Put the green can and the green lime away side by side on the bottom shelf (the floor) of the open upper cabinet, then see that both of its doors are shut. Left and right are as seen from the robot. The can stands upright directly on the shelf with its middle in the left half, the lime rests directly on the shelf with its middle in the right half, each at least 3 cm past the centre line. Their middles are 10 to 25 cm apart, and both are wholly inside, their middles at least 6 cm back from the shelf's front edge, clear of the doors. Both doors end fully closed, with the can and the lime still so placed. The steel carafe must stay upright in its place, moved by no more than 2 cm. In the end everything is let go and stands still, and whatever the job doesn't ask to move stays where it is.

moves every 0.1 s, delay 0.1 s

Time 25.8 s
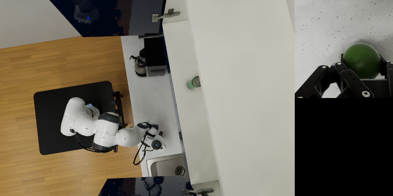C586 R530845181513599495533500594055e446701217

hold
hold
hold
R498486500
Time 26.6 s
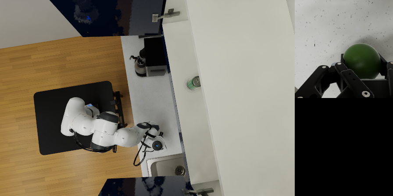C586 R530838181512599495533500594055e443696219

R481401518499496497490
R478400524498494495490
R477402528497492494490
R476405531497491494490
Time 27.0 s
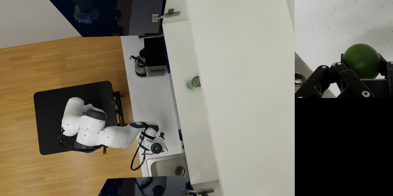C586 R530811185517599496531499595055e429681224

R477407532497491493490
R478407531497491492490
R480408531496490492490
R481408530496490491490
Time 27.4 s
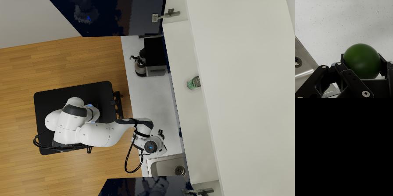C586 R526780196525597497522498598055e408668229

R483409531496490490490
R486409531496490489490
R487410530496489488490
R490410530495489487490
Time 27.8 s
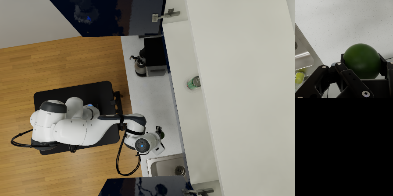C586 R524756204533594498515497599055e391663232

R491411529495488486490
R493411529495488484490
R496411530496488484490
R499410530497488483490
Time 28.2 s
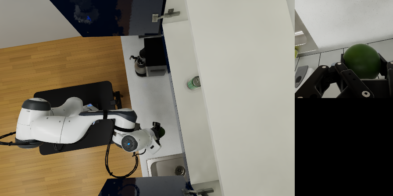C586 R522730213547588500505497600055e375662234

R502409531498489482490
R504408532498489481490
R505407532498489481490
R506411531499489481490
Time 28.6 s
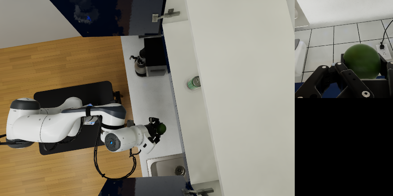C586 R522703223561579505496497600055e364663234

R507414530499489482490
R508431523499491485490
R509446517498493488490
R509467508498495492490
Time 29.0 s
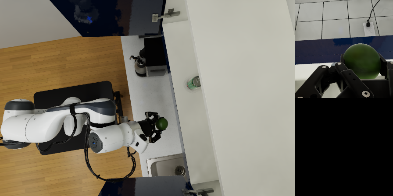C586 R522680232572568511487497599055e359664233

R509482503497497495490
R509490500497498496490
R508493499497498497490
R508493499497498497490
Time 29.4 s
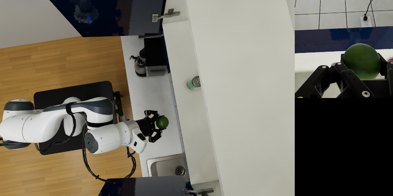C586 R522675233574566513486497599055e358664233

R508493499497498497490
R508494499498498497490
R508495499
R507498499
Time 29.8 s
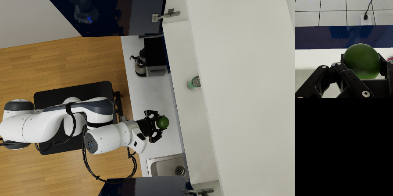C586 R522674233575565513484499599055e359664233

R505499499
R502500499
hold
hold
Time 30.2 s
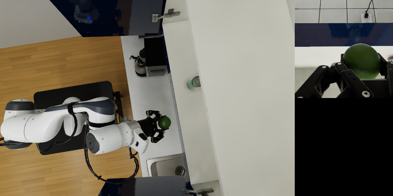C586 R524674233575564513483500599055e361664233

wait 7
R512501503
R526502505
R548503509
R567503512
R581504515
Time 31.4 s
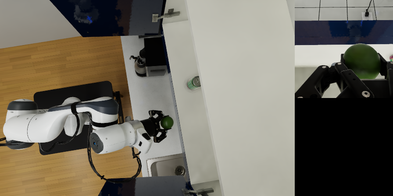C586 R529674234576564513483500599055e365663233

R588504515
R590503516
R590501515
R578506514
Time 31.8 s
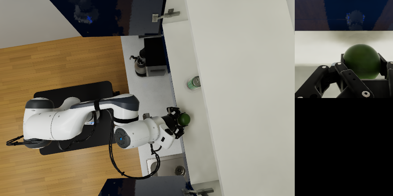C586 R550676237575565513483500598055e385662235

R565511512
R544515509
R527514507
R514508505
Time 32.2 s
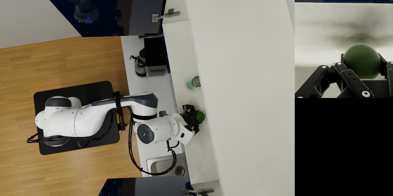C586 R567681239575565513483501598055e401665236

R506502505
R503501505
R503501505
R503501505
R503501505
R503501505
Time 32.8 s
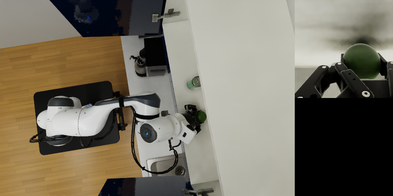C586 R569682240575565513483500599055e403666236

R503501504
R503501503
R502501501
hold
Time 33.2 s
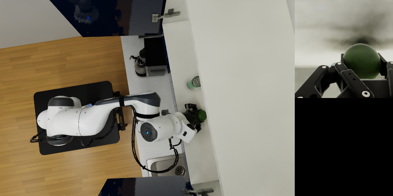C586 R569682241575564513483500599055e404666237

hold
hold
hold
hold
R500500499500501500533
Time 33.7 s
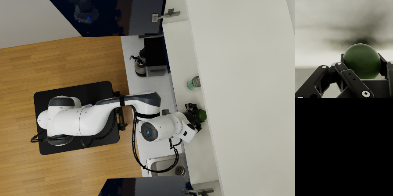C586 R569682241575564513483499599055e404666237

R500500499500501500533
R500500499499501500533
R499500499499500500525
R499500499499500500516
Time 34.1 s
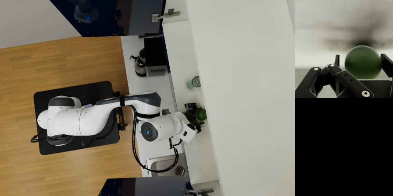C586 R569682241575564513484499599076e404666237

R499500499499500500507
hold
hold
hold
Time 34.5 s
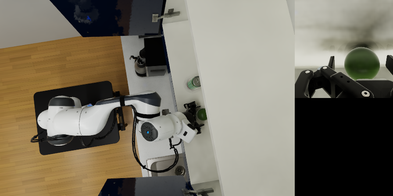C586 R570682241575564513484499599088e404666237

hold
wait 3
R487495498
R475490496500500498500
R457484493501501497500
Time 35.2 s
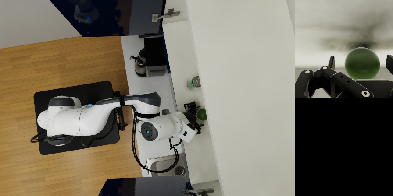C586 R569681241576564512484500599088e403665236

R440481490501501496500
R424483483501502496500
R413486477501504496500
R404493470501507496500
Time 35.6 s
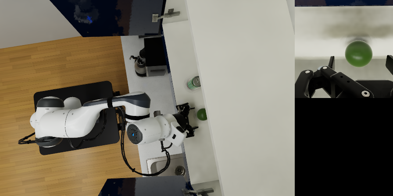C586 R558674238579560512485500599088e390663235

R399499465501509495500
R397503464501511495500
R396506464501511495500
R396506466500511495500
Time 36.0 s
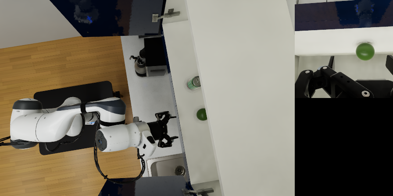C586 R533669227583555505494500600088e365663234

R397506466500511494500
R399505466499512494500
R400505466499512494500
R405506468499512495500
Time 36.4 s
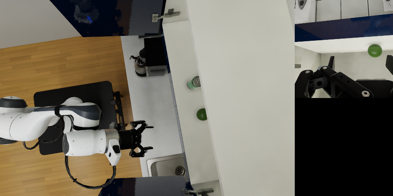C586 R503666214587548494507500600088e338673239

R410508470500511496500
R427509477500509497500
R442510482500507498500
R464511490500504500500
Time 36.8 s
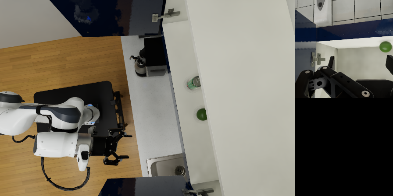C586 R481664206589543485517500599088e322685245

R480512494
R491512497
R496511497
R497509497
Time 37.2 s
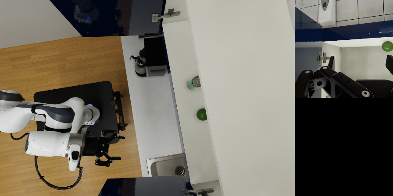C586 R477665206589542483518500598088e317690247

R497508497
R497506497
R497504498
R498502499
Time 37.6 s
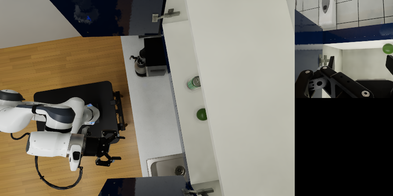C586 R477667205588544483519500598088e317690247

R498501500
hold
hold
hold
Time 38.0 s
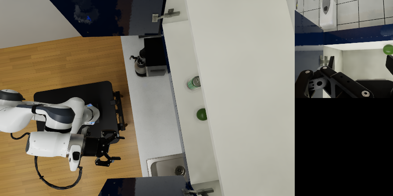C586 R476667205588544483519500598088e317691248

hold
hold
R492497490500502499460
R483494480500504498460
R466489461499508497460
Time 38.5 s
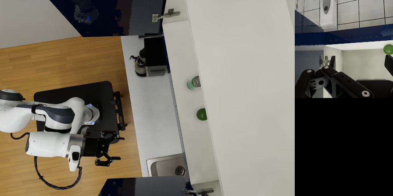C586 R475667204588544482520500598079e316692248

R453485449499511497460
R443482439498513496460
R438479435498514496460
R437478433497515497460
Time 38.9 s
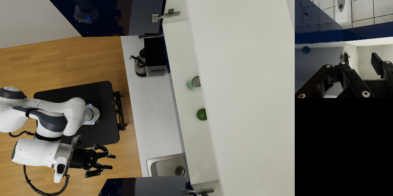C586 R462663188587541472532498595040e314696253

R438477433497515497465
R443478430497512498475
R448479426497509498485
R464482419497500499495
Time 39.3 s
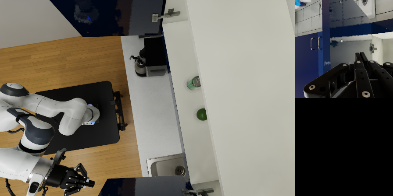C586 R440657165583536456547498588000e312700257

R478485413498492499500
R505489415498480500500
R528490419498472501500
R551489443498467501500
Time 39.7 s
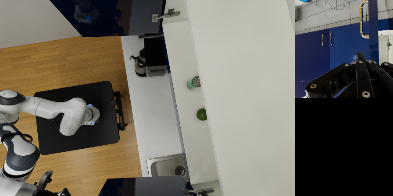C586 R432656144586534462541498591000e311699246

R565487464498466501500
R567485489498469500500
R561484504498473500500
R544484514498481500500
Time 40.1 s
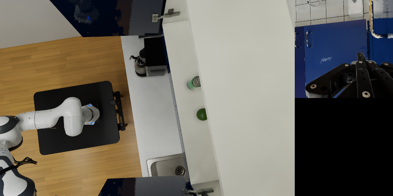C586 R448657133594534492510498600000e315697215

R529486518498488500500
R516488520498494500500
R509490521498497500500
R507491523
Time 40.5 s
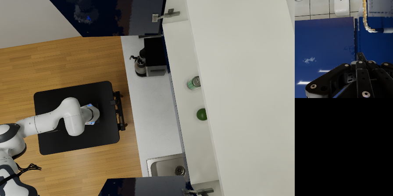C586 R457655138594534503497499600000e319696206

R507494524
R507497530
R507497535
R509497544501498499500
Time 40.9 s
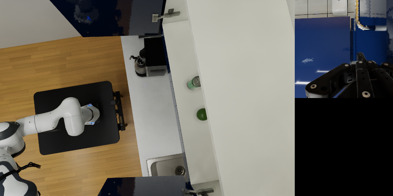C586 R457654143594535503497501600000e318695209

R510496551
R512496557502498498500
R513496560502498497500
R516496565502498497500
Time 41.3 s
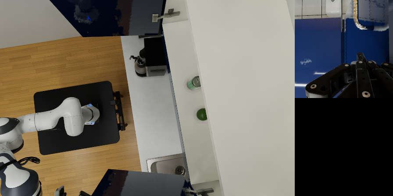C586 R458654156593537504495501600000e316696214

R518497569502498497500
R523497573502498497500
R527498576502498497500
R533498576502498497500
